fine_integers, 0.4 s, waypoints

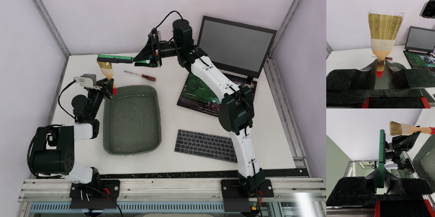R 381 115 355, -13 99 -5, -4 -5 -100, 18. L 413 258 207, 95 -27 14, -29 -95 15, 24. Camera -181 -3 958, 51 3 -86, 0 -100 -3
38120,11468,35485,-16188,-646,1354,1832,41260,25783,20685,18687,-1109,21111,2366

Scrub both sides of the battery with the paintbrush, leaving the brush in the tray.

38014,11467,35687,-16178,-641,1261,0,40221,26624,22065,17772,-1046,22278,0
